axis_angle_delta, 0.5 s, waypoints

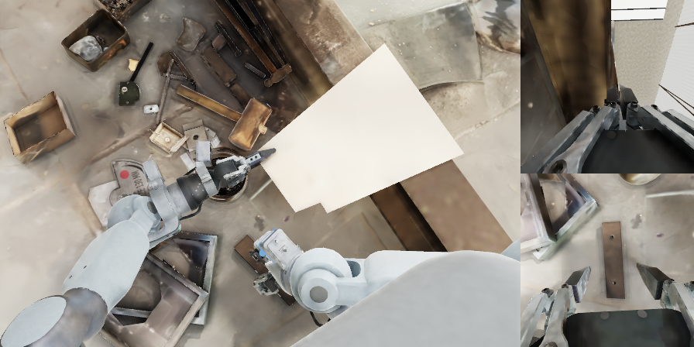R 221 -62 92, 28 11 -96, 21 -98 -5, 71. L 399 -171 214, -7 -100 1, 0 1 100, 3. Camera 118 28 1201, 25 -15 -96, -53 -85 0

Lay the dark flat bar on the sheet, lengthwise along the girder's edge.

right position: 0.4 0.0 -3.4; rotation: -0.99 0.16 -0.05 2.3; gripper: 7.2
left position: 0.4 0.4 -0.4; rotation: 0.72 -0.16 0.67 1.0; gripper: 0.0
